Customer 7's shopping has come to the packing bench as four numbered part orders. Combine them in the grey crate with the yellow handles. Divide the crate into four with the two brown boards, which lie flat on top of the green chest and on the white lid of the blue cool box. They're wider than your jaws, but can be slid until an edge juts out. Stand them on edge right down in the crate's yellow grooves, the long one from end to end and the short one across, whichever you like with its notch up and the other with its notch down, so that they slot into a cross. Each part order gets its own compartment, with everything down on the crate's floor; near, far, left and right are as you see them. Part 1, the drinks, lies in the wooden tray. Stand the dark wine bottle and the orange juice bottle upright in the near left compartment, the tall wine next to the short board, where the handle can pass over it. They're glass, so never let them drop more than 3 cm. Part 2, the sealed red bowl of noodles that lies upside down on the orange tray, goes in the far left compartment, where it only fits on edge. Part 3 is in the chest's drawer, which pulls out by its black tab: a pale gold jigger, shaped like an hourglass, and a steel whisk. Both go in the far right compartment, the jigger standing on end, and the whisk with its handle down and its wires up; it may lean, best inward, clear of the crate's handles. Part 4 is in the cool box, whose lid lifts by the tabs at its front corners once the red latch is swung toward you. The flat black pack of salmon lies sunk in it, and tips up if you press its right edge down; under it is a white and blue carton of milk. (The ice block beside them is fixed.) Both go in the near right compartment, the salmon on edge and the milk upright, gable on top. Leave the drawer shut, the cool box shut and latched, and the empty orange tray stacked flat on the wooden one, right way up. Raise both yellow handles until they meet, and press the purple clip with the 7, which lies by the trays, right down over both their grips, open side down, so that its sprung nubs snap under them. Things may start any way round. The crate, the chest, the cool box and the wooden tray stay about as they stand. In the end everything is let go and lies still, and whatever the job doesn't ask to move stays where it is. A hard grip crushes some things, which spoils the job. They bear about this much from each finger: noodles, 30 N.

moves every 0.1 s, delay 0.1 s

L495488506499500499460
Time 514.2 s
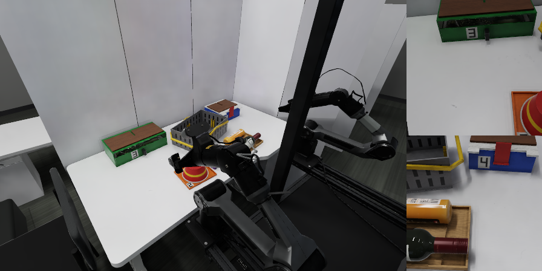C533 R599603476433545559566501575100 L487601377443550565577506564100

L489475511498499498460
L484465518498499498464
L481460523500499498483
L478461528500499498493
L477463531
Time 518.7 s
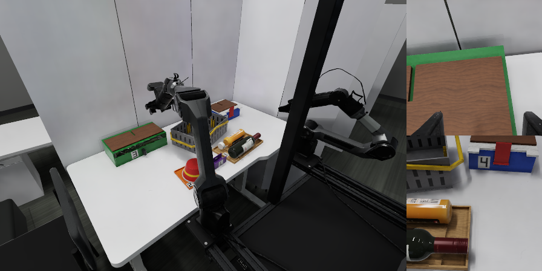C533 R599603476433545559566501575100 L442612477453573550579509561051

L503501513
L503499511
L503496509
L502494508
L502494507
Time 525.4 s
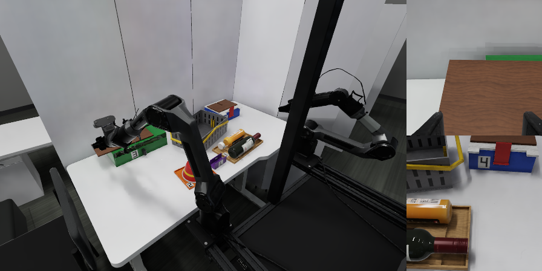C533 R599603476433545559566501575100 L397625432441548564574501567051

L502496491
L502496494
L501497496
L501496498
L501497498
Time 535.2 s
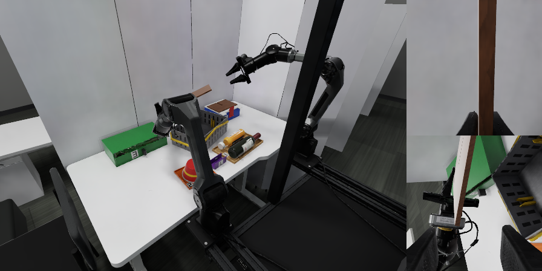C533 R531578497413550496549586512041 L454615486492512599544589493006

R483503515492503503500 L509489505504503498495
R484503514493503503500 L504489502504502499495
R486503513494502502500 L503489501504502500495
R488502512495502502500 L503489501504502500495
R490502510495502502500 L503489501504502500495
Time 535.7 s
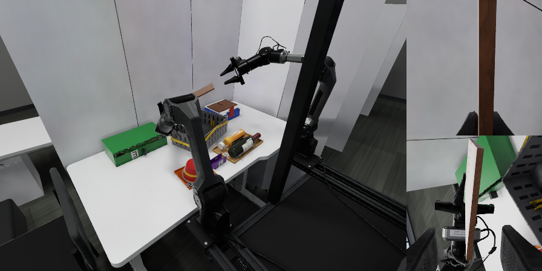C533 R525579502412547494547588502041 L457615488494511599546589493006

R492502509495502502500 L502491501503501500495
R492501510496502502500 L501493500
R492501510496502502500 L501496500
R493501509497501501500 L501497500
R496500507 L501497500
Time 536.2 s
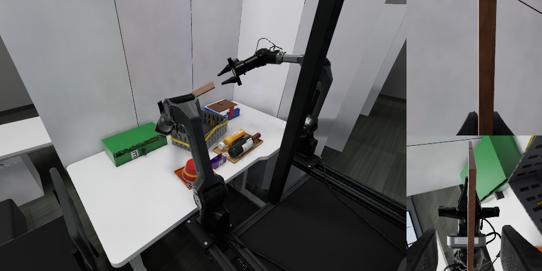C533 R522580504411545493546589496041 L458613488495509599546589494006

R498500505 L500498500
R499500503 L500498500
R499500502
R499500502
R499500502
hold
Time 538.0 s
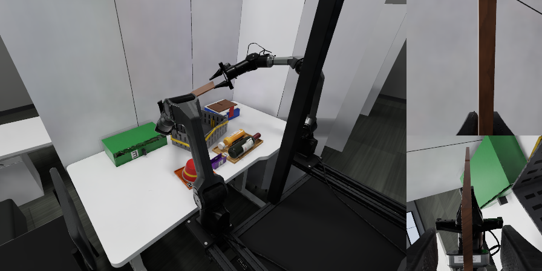C533 R512586505411545492546589493041 L458613488496509600546589494006

R488504500
R489503500
R489503500
R490503500
R490503500
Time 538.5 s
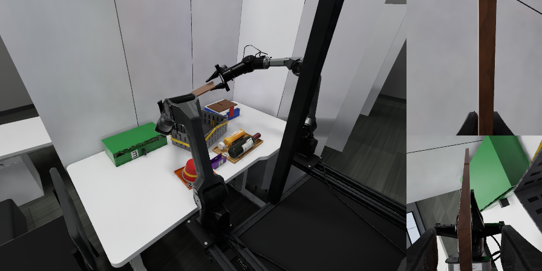C533 R507589505411545492546588492041 L458613488496509600546589494006

R493501501
R496500501
R497499501
R498498500
R498499500
R498499500
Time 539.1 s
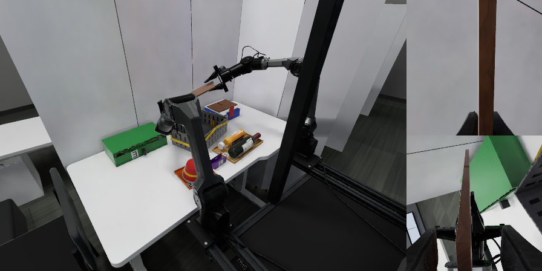C533 R506590505411545492546589492041 L458613488496509600546589494006

hold
hold
R500499500501500500460
R500500500500500500460
R500500500500500500475
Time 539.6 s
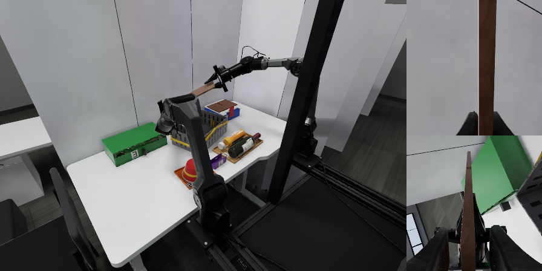C533 R505589505411545493545589493016 L458613488496509600546589494006

R500500500500500500494
R500500500500500500495
R500500500500500500495
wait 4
L500500500500500500535
L500500500500500500535
L500501499500500500526
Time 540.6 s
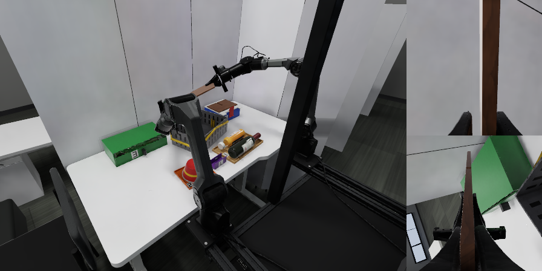C533 R505590505411545493546589494006 L458612489495508600546589495023

L500504499499500499507
L500505499
L500505499
L500505499
L500505499
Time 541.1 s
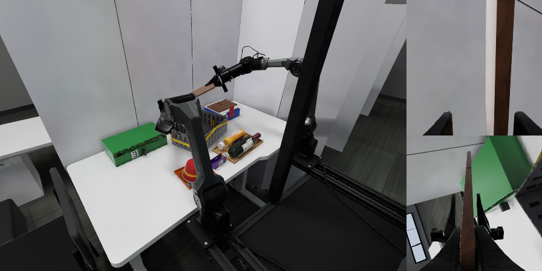C533 R505590505411545493546589494006 L458611489496507600546589496039

L500504499
L499504484
L499503470
L498500465
R491502498508500501495 L496495467497497496500
R481504496516500502495 L497494472493494491500
R475507495523500503495 L498495480490491486500
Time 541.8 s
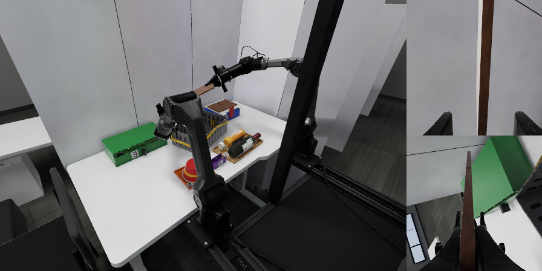C533 R504590505411545494545589497006 L458611478494510599550586494039

R473511495525500502495 L496499487488489483500
R475512495525500501495 L495501490488487482500
R476510495524501501495 L497501491489486481500
R478509493524501500495 L497500490490485481500
R479508493525501500495 L496499489491484481500
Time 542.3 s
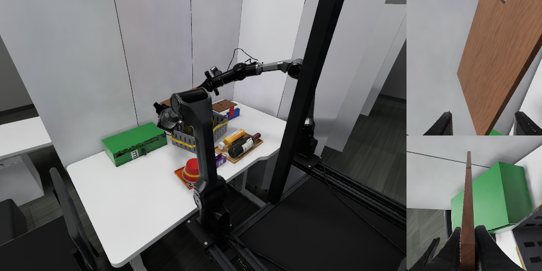C533 R493593501410542508542586528006 L457609473482526595569572494039

R482507491525501499495 L496499488492484481500
R483507491526501499495 L497497487493484481500
R485506492526502499495 L497495487494483481500
R487504493527503498495 L496492487495482481500
R489504490526503498495 L494493488495481482500
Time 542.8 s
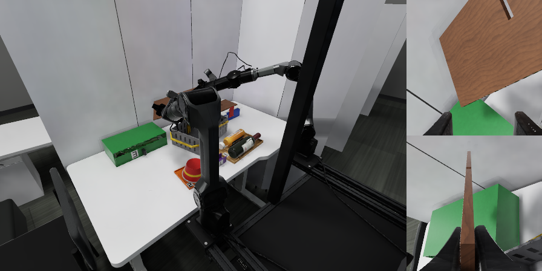C533 R486596496410537521543571555006 L457608468471541586586551505039

R490504487525502497495 L492496488494481483500
R491504485526501497495 L493491496497482484500
R492503485526501496495 L494485504500482483500
R492502486526502497495 L494481509502482483500
R491501486527502496495 L494484511502481483500
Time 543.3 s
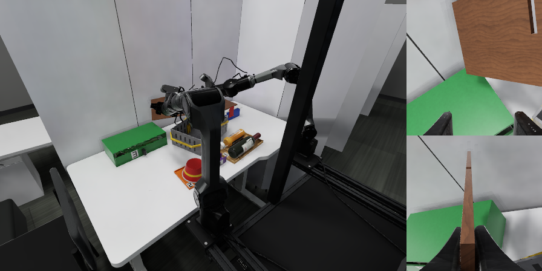C533 R481598489411531533545548575006 L454604466461552576592530527039

R489502486527503496495 L494490511500481482500
R487503485527504496495 L494493510499481482500
R484503485526504497495 L497494509499481483500
R483502484526505498495 L500494509500481483500
R481503483526505498495 L502494508500481483500
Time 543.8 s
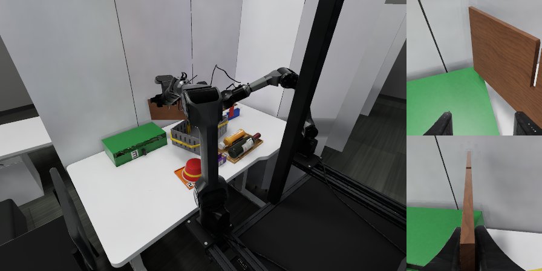C533 R476602481414523545549517586006 L453598471455560566585507552039

R481504482525505498495 L503494506500482484500
R486502487519504499495 L503497503500487488500
R490501489516504499495 L503499502499489491500
R492500491513504500495 L503500502499491492500
R493499492513504500495 L504499502499492493500
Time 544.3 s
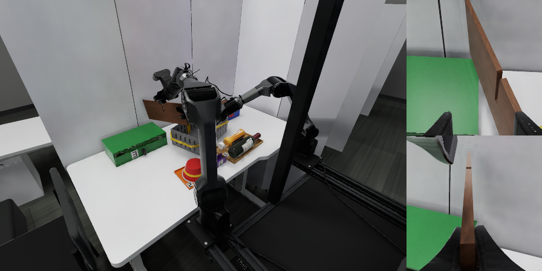C533 R470606474416514553552492585006 L454595473453567558572491568039

R494499492511503500495 L503499501499493494500
R495498493510502500495 L503500501499494495500
R497496496507502501495 L502501500498496497500
R498495499505501501495 L503500500499494495500
R499493501504501502495 L505499501499493494500
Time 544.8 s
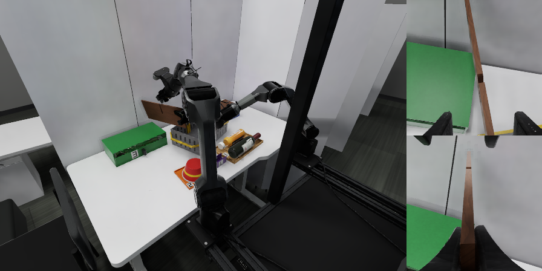C533 R468609471418509556554482582006 L456594474453570555565485575039

R500493501503501502495 L507498501499491492500
R500493501503501502495 L507499500499491492500
R499492501503501502495 L504500499498494495500
R499493500 L501502499498497498500
R499496500 L500502500
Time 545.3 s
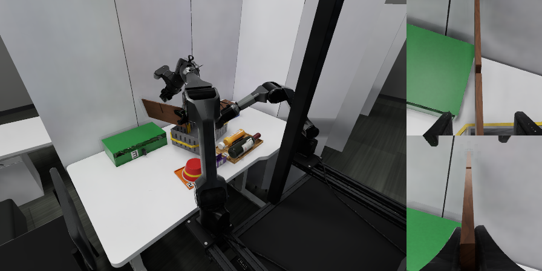C533 R468608471418508557555482581006 L458593474455573551555479581039

R499498499 L500502500
L500502500
L499502500
hold
hold
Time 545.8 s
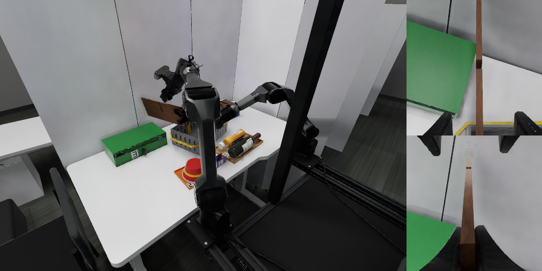C533 R468607471418506557555481581006 L458593474455574550555479581039

hold
hold
hold
L492510506
L486518511501500501500
L482522515
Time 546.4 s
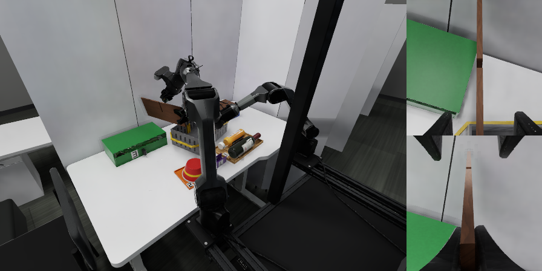C533 R468607471418506557555481581006 L458595475455575549554480581039

L484515511
L485513509
L487510508502500501500
L488510509
L488508508
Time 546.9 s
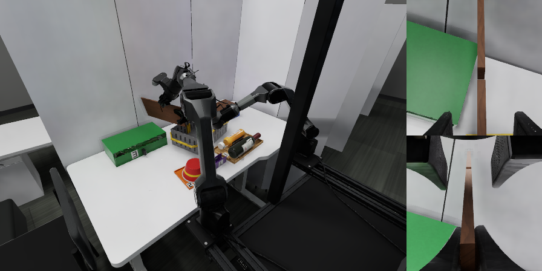C533 R468607471418506557555481581006 L454602479455575549555480581039

L489506507
L490504506
L490502506
L491502506
L491503506
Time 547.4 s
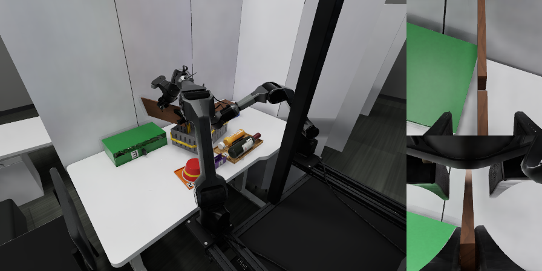C533 R468607471418506557555481581006 L452606481455575549555480581039

L492501504
L493499503
L494497501
L494497501
L494497501
L495497501
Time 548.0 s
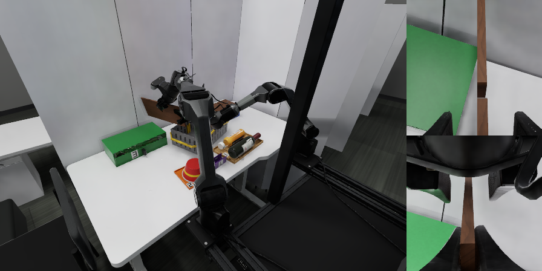C533 R468607471418506557555481581006 L451607482455574549555479581039

L496497501
L498498500
hold
hold
L500499500501500500461
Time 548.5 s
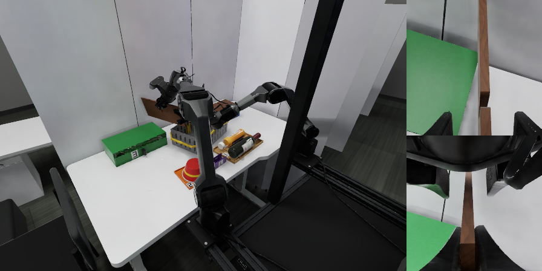C533 R468607471418506557555481581006 L450607483454574550555479581039

L500500500501500500461
L500500500500500500475
L501501499500499499494
L501501499500499500495
L500501499500499500495
